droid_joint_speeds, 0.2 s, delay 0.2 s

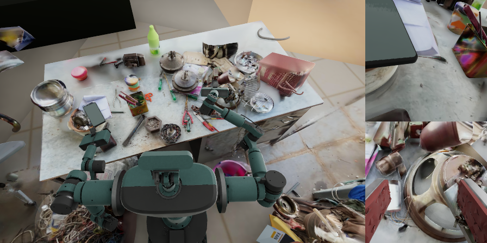R joints 160 -86 24 75 16 -94 -119, 642 -274 182, 71 -25 -66, -18 -97 16, 45. L joints -64 -97 118 -158 32 65 -23, 407 422 152, 93 2 -36, 13 -95 29, 86. Camera -138 -47 1189, 48 -1 -88, -2 -100 0

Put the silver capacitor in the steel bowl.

[0.07, -0.34, -0.27, -0.98, 0.33, 0.52, -0.11, 0.48, 0.00, 0.00, 0.00, 0.00, 0.00, 0.00, 0.00, 0.00]
